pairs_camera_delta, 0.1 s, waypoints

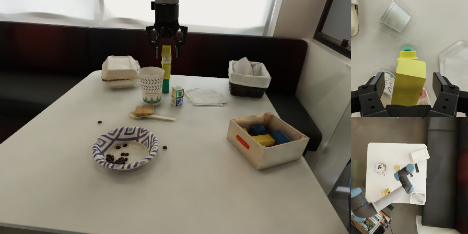R -31 -220 742, -3 85 52, 99 -6 15, 58. Camera 355, 3 -85 -52

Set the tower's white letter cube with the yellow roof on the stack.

position x=+0 y=+0 z=+0 rotation rx=+0.3 ry=-0.4 rz=+0.1 grip=-40
